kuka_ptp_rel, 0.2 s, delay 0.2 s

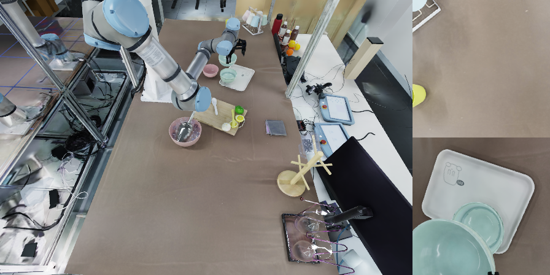R joints 39 -34 85 -84 123 71, 502 60 231, 0 32 -95, -1 -95 -32, 3. L joints -92 -84 -104 -90 -134 7, 469 805 271, 11 4 -99, -20 -98 -6, 88. Camera 408 -1129 1009, -2 57 -82, 100 5 1

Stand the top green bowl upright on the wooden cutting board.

R: PTP_REL {A1 -3.47, A2 -6.83, A3 4.60, A4 3.05, A5 -2.98, A6 1.95}
R: GRIP(0.0)
